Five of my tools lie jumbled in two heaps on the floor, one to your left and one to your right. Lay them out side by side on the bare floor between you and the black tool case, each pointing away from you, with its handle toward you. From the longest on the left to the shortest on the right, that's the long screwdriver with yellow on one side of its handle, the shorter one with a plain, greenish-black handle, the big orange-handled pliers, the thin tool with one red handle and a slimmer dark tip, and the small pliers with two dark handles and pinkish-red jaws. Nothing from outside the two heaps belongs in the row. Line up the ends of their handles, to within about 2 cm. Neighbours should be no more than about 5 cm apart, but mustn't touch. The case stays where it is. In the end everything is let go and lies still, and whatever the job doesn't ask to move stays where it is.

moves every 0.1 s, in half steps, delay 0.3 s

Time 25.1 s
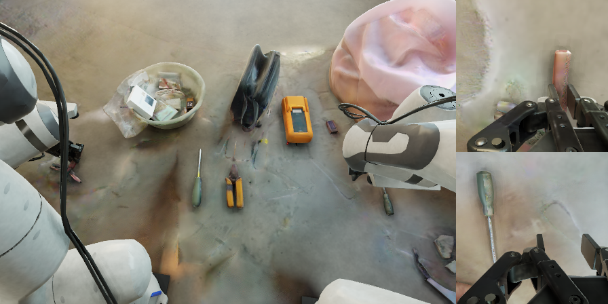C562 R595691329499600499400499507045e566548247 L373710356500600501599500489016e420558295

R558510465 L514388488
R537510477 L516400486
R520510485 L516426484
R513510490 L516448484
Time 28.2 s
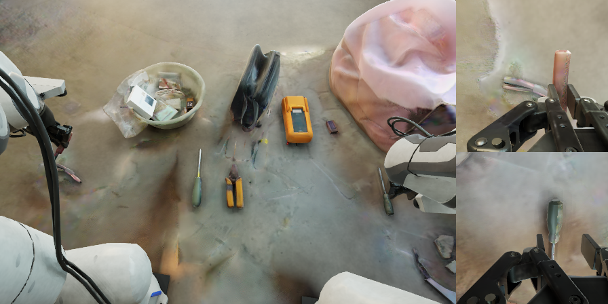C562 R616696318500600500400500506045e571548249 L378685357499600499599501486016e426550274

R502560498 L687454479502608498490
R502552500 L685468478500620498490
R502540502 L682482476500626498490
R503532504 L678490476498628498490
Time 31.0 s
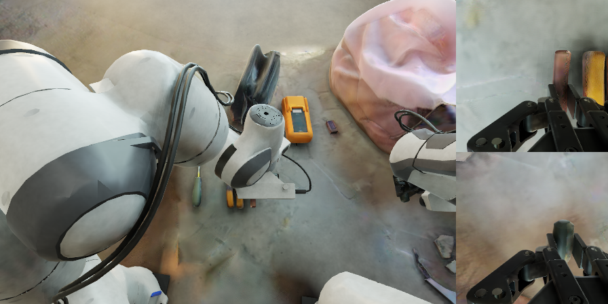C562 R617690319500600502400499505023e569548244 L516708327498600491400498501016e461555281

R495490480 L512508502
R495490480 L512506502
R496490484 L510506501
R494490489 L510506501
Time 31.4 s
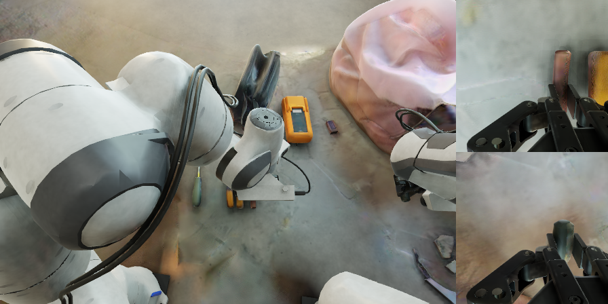C562 R616690318499600502400499505023e568548243 L517711327498600491400498500016e463557283

R495494493 L508506501
R497498496 L504506501
L502504502
hold
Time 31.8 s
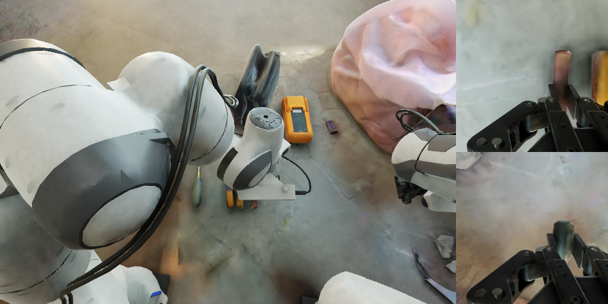C562 R616688317500600500400500505023e568548242 L518711327499600491400499501016e464557283

hold
hold
hold
hold
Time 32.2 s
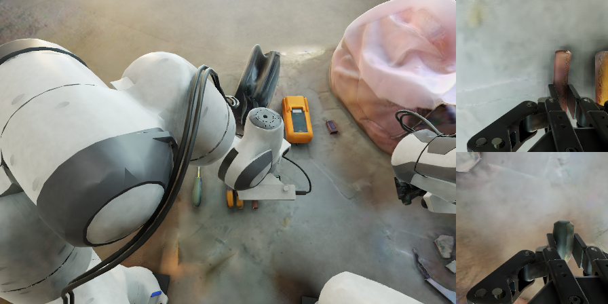C562 R616688316500600500400500506023e567547240 L518712327500600490400500501016e464557284

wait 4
L498500500500500500514
L498500500500500500512
L498500500500500500512
L498498500500500500505
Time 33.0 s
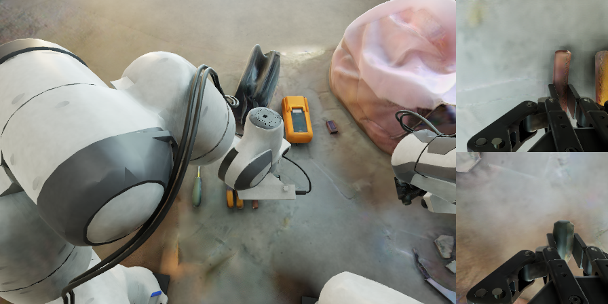C562 R616688316500600500400500506023e567547240 L518712327500600490400500501016e464557284

R503500504 L500492498
R503498504 L502484498
R495498507 L500460498
R487500508 L499436496
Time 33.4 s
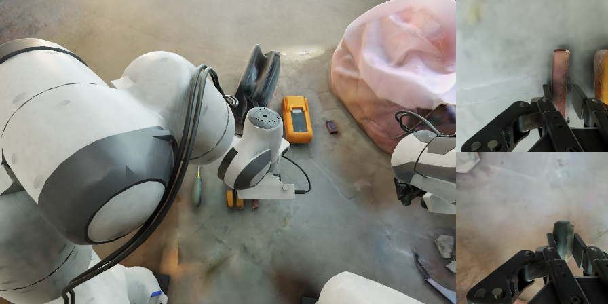C562 R616688316500600499400500506023e567547241 L518712327500600490400500501028e464557284

R458500516 L479404497
R429500524 L459380498
R386500535 L413380502498494502500
R356500537 L372390506500490502500
R329498535 L329418508501480504515
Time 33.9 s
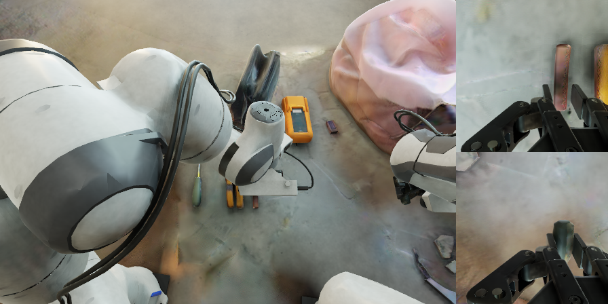C562 R614688317500600499400500506023e567547241 L519706329501600490400501501028e461555281

R316494530 L307442505501472504515
R313492523 L298464503501464504513
R312490515 L300476500503458504500
R315492506502500502490 L304484498505454503500
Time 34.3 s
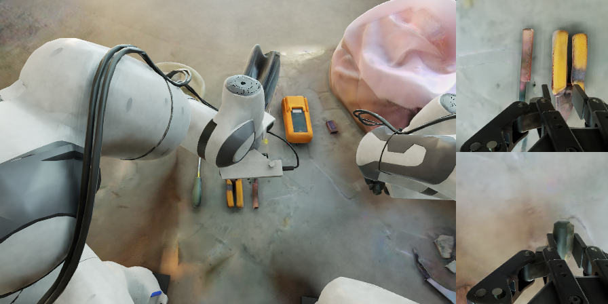C562 R595689324500600498400501504023e564547242 L505693334502600490400501494035e448550272

R316492500 L310488497505452503500
R319492492 L314490498507448503500
R319492490500500502490 L320492501508446503500
R318490488 L323494503509446505500
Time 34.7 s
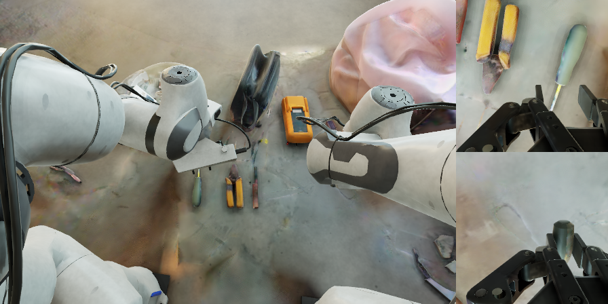C562 R567689329501600499400501503023e560548241 L475691338502600491404500472043e437548264

R318492484501500504490 L327494503509446505500
R317496478 L329496502507444505500
R316502474496500503490 L329496504507444505500
R316512472494500503490 L331498506507444505500
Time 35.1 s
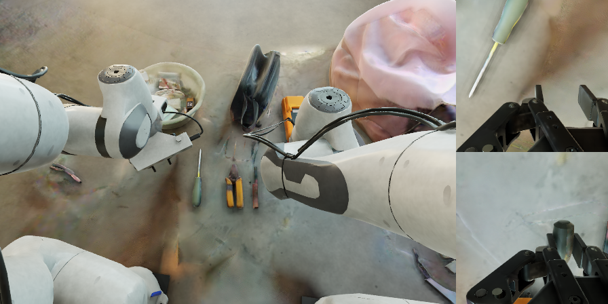C562 R540688329501600501400501501023e556548240 L447691341503600494414499448043e432548259

R318520471494500503490 L330498510505444507500
R333540475492500501490 L328502514503444508500
R346556480494500501490 L325504519501444508500
R381576487494502503490 L325508521497448507500
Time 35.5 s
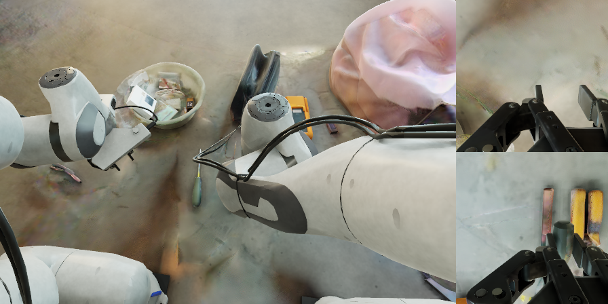C562 R513688326500600503400500500023e553548243 L420690343503600499432501427043e429548257

R410592491493502505490 L325512521497452507500
R444592492493504505490 L336512524497462505500
R467586495493504505490 L348514524496472503500
R479572497496502503490 L374514520496482501500
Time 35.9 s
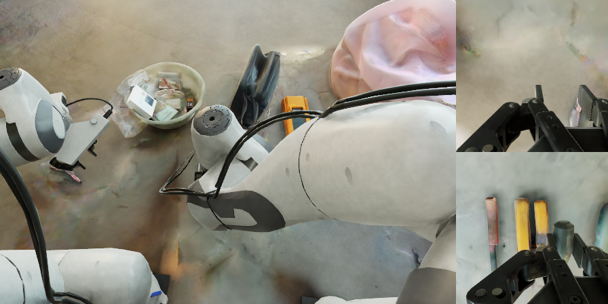C562 R493694323501600503400501499023e551551257 L393690345501600502453502412043e427548263

R486558498 L397512517494490501500
R488540498 L433510512494496499500
R487528496 L461506508494498499500
R490514497 L484502502
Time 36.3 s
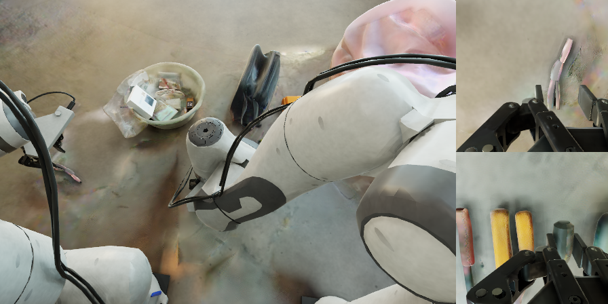C562 R489706323500600500400500500023e550556272 L370691348499600502467502406043e424550274

R490506497
R492500497 L503498495
R493498497 L505496493
R495498495 L507496493
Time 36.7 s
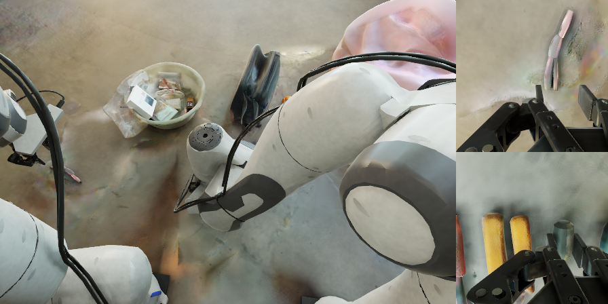C562 R488711323500600499400500500023e549559277 L363692350497600501468500405043e422552280

R495500495 L505496495
R495500495 L504496497
R497500496 L504496499
L504498501
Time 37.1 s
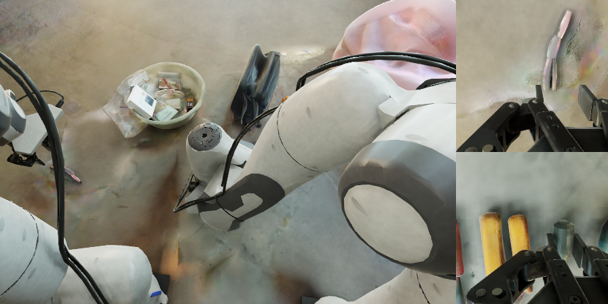C562 R488711323500600500400500500023e549559278 L363692349498600500468499405043e422552281

L506498501
R504498499 L506498501
R504498499 L504498501
hold
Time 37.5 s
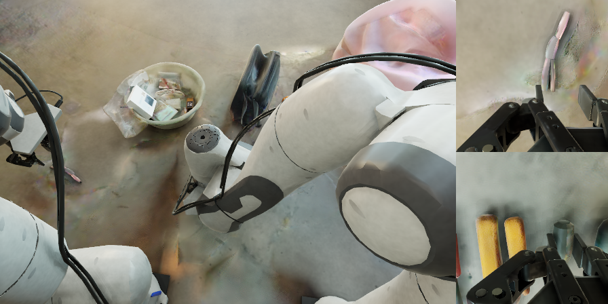C562 R487711323500600500400500500023e548559278 L363692349499600499469499405043e422552281

hold
hold
hold
hold
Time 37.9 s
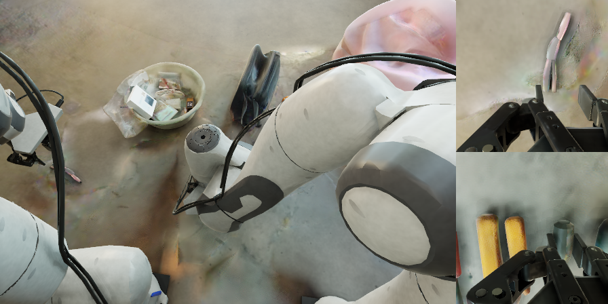C562 R487711323500600500400500500023e548559278 L363692349499600499468499405043e422552281

hold
R502498498500500500514 L502506500
R502498498500500500512 L502514500
R502498500500500500512 L502536500
R502496500500500500505 L500560500500498500500
R502490500 L496578501
R502484500 L490592501
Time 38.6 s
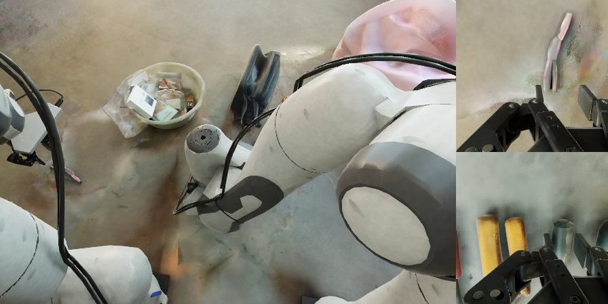C562 R487711323500600500400500500032e548559278 L363692349500600500469500405043e422552281

R502462498 L488588502
R501442496 L484582500
R512410496 L482570501
R528386496 L480560501
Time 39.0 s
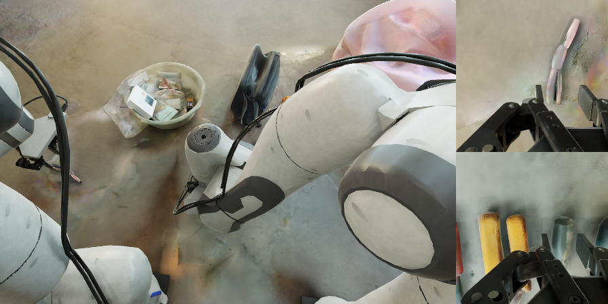C562 R487710323499600501400499500035e549558276 L365699349502600501470501405043e422554287

R563372499497504496540 L478548503
R593366501499510494540 L480538505
R630384502499520494540 L480530505
R652402503499528496540 L482524505
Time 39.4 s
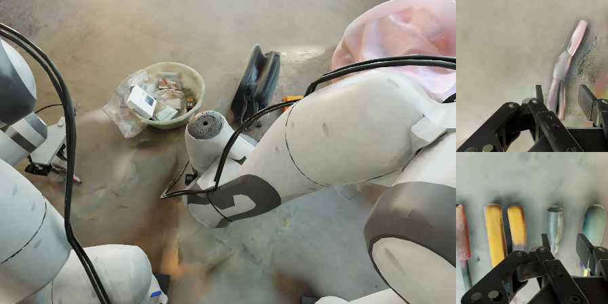C562 R487699324497600500400497502036e550553266 L366707349501600500470500405043e421557294

R666430504499536496532 L482520505
R673450506498540498522 L482520505
R672468504496542501513 L484518504501500504460
R668476502494542503505 L486518502500500502460
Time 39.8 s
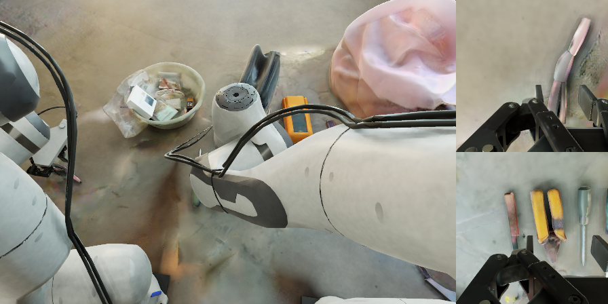C562 R505682327499600501401499515069e552549243 L365709349501600500470500405043e420559296

R664480501494542503500 L490514501500500502460
R660482499495542505500 L494508501500500500469
R658482500495542505500 L498498502500500500479
R659482497494542503500 L498492500500500500479
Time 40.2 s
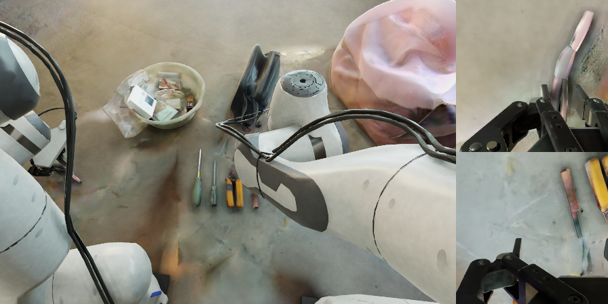C562 R533677331501600502408500538087e554549231 L364711349500600500470500405026e419560297

R663482497494542503500 L498478500500500500479
R665482497494540501500 L500462500
R665482495492540501500 L502436498
R661482495492538501500 L505412495
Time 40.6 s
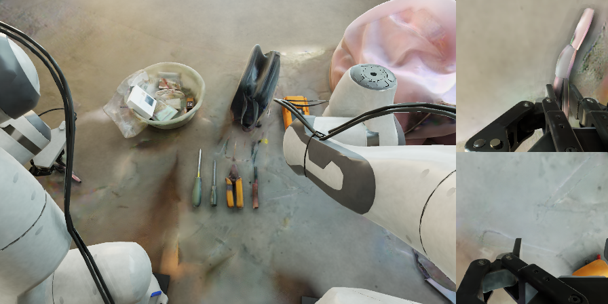C562 R559675332500600503420498560087e554549228 L363712349500600500470500405020e419560297

R649482497492530503500 L513392494
R638484503492522503500 L521382493
R612490504491512505500 L525390490
R592496507491504505500 L526404486
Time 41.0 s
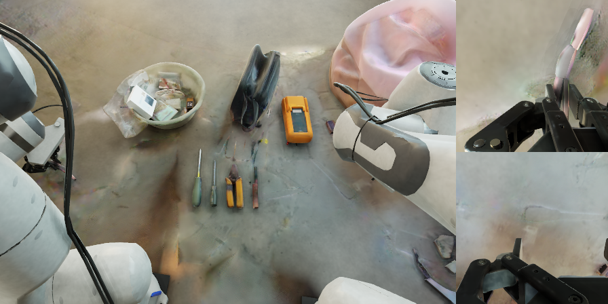C562 R585673330501600504436498577087e555549229 L360706350498600500468500405020e420558294

R560500510491498505500 L526430484
R538502509490496503500 L526450482
R520502509490494503500 L524470482
R509502507490494503500 L524480482496496499490
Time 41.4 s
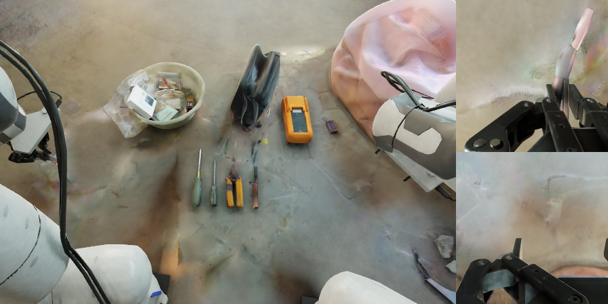C562 R603671330501600504444497583087e557548232 L360693352499600501468501405020e421553284

R507502507490494503500 L524486482496496499490
R505502505493494505500 L524486482
R505502505493496505500 L524486482
R505502505493496505500 L521486481496496499490
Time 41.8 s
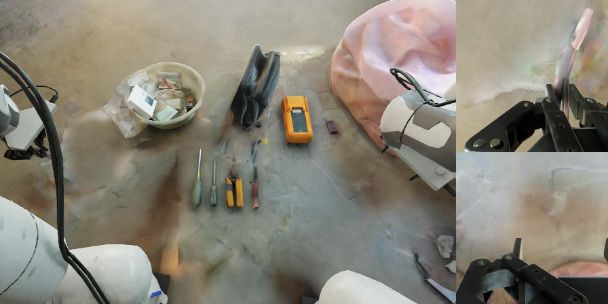C562 R605671330501600504444498583087e558548234 L360690352499600502468501405020e422552281

R505502505492496503500 L520486485
R505502505494498503500 L515488490
R505502503 L509492495
L504498497
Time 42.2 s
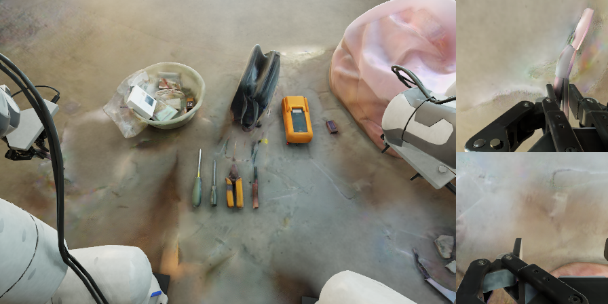C562 R606671330500600502443498582087e559548235 L362689350499600500469499405020e422552280

hold
L498504500
R497498496 L496504503
R497498496 L496502503
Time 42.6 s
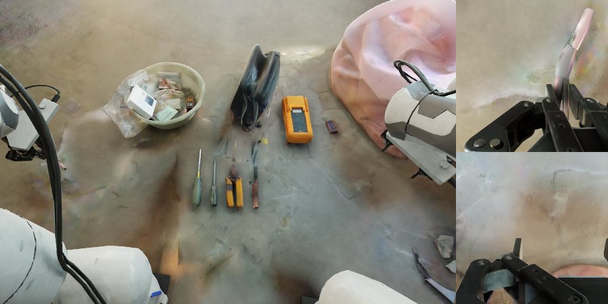C562 R606671331499600500442499582087e560548238 L364688349500600500470500405020e423551277

R497498496 L496502503
R497498496 L496502503
R497498496 L496502503
R497498496 L496502503
R497498496 L496502503
R497498496 L503498504
R497500496 L509492505
R497500496 L533474507500504500490
L558458510502508500490
L599440512502524498490
